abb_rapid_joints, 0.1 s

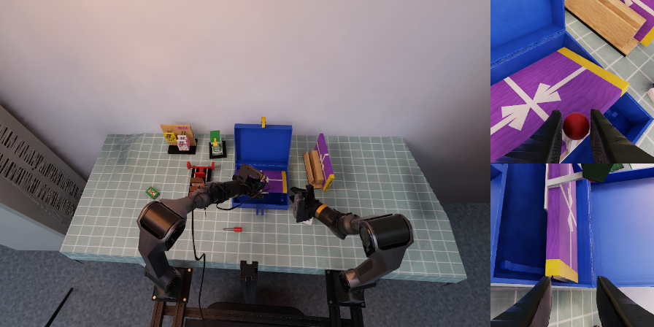R joints 12 95 -15 -31 -53 -61, 301 -130 100, 69 58 -43, 54 -2 84, 32. L joints -32 103 -50 65 -22 -70, 336 -5 110, 44 -65 -62, -68 -69 25, 19. Camera -126 20 1053, 50 3 -86, 2 -100 -2
T_ROB_R: MoveAbsJ [12.0,95.1,-15.2,-31.4,-53.4,-61.5], vmax, fine, tool0;
T_ROB_R: g_MoveTo 31.6;
T_ROB_L: MoveAbsJ [-32.0,103.1,-49.5,64.8,-22.2,-70.1], vmax, fine, tool0;
T_ROB_L: g_MoveTo 18.5;

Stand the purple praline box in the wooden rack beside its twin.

T_ROB_R: g_MoveTo 30.8;
T_ROB_L: MoveAbsJ [-30.9,102.2,-51.2,66.7,-22.5,-69.9], vmax, fine, tool0;
T_ROB_L: g_MoveTo 5.2;
